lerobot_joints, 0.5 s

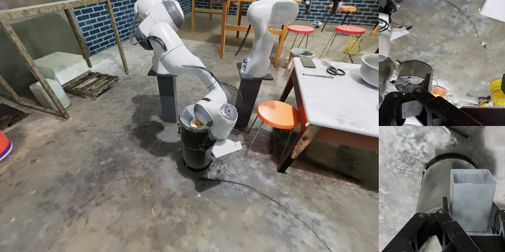R joints 6 78 33 -77 -43 124 -156, 507 19 273, -25 -14 -96, 46 -89 1, 50. L joints 2 -63 9 -160 2 125 5, 345 364 864, 47 -2 -88, -2 100 -3, 87. Camera 1082 -33 984, -72 -7 -69, -9 100 0
{"right_j1.pos": 5.6, "right_j2.pos": 78.4, "right_j3.pos": 33.1, "right_j4.pos": -76.6, "right_j5.pos": -43.5, "right_j6.pos": 123.8, "right_j7.pos": -155.9, "right_grip.pos": 57, "left_j1.pos": 2.5, "left_j2.pos": -63.1, "left_j3.pos": 8.5, "left_j4.pos": -160.4, "left_j5.pos": 2.4, "left_j6.pos": 125.3, "left_j7.pos": 4.7, "left_grip.pos": 100}

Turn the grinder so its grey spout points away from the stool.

{"right_j1.pos": 5.0, "right_j2.pos": 78.0, "right_j3.pos": 31.7, "right_j4.pos": -77.1, "right_j5.pos": -44.5, "right_j6.pos": 123.7, "right_j7.pos": -156.3, "right_grip.pos": 57, "left_j1.pos": 2.5, "left_j2.pos": -63.1, "left_j3.pos": 8.5, "left_j4.pos": -160.4, "left_j5.pos": 2.4, "left_j6.pos": 125.3, "left_j7.pos": 4.7, "left_grip.pos": 100}
